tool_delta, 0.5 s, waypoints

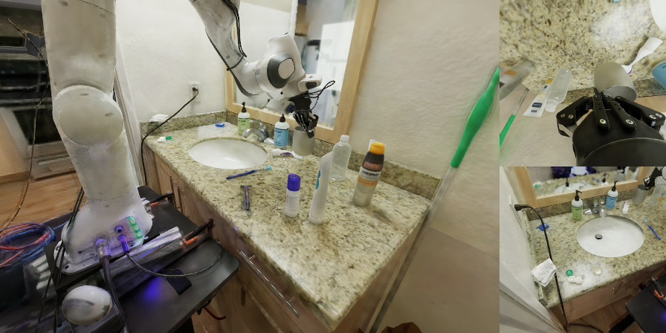R 233 244 771, 43 90 8, -35 8 93, 6. Camera 383, 1 45 89, 100 -1 0

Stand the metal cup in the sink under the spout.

R649608415501499521494
